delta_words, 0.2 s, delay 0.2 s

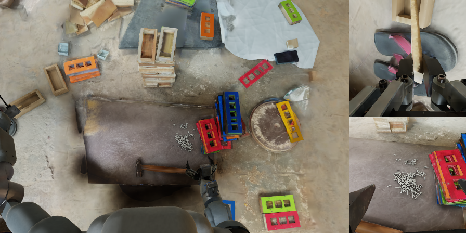R 208 1189 179, -14 57 81, 98 -1 18, 101. L -753 1287 388, -40 85 34, 58 52 -62, 11. Camera 1387, 8 95 31, 100 -8 0

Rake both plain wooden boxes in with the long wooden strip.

L right 34 up 4 near 27 tipnear 1 ccw 2 tipright 3 close 11
